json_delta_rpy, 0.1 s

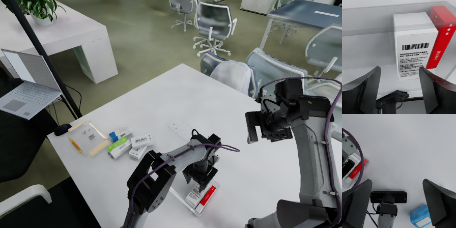R 271 -269 309, 44 1 -90, 3 -100 0, 83. L 211 -41 70, -8 -8 -99, -70 -70 12, 61. Camera -96 73 837, 70 -2 -72, -4 -100 -1

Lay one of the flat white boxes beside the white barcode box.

{"right": {"grip": 0.96}, "left": {"position": {"x": 8.7, "y": 8.2, "z": 3.3}, "rotation": {"roll": 0.4, "pitch": -0.4, "yaw": -1.1}, "grip": 0.76}}
